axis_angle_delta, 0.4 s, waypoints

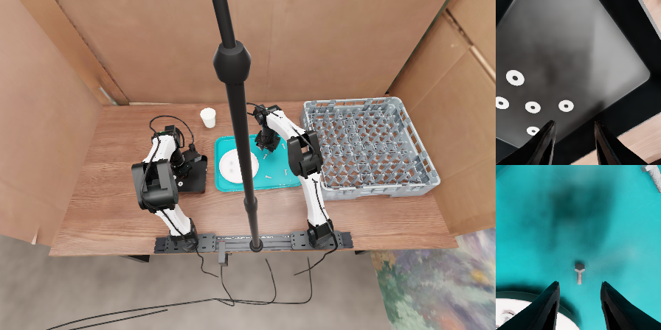R 412 -75 51, -3 1 -100, -46 -89 1, 33. L 282 298 80, -5 1 -100, -71 -71 3, 31. Camera -187 10 989, 49 0 -87, -2 -100 -2

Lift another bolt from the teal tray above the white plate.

right position: 0.1 0.2 -1.1; rotation: -0.38 -0.82 0.42 1.0; gripper: 3.4
left position: -1.2 2.5 -1.9; rotation: -0.09 -0.11 -0.99 14.5; gripper: 3.2
